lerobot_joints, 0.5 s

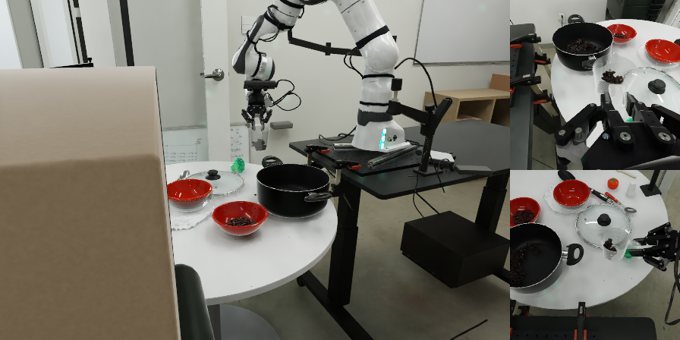R joints -39 33 -19 -119 50 99 17, 358 -265 190, 27 77 -58, 95 -31 3, 26. Camera 932 1039 552, -37 -86 -36, -92 39 0
{"j1.pos": -39.3, "j2.pos": 32.6, "j3.pos": -18.9, "j4.pos": -118.8, "j5.pos": 49.7, "j6.pos": 98.6, "j7.pos": 17.3, "grip.pos": 29}

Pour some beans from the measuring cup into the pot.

{"j1.pos": -42.7, "j2.pos": 47.5, "j3.pos": -16.3, "j4.pos": -109.0, "j5.pos": 52.5, "j6.pos": 97.1, "j7.pos": 14.1, "grip.pos": 0}
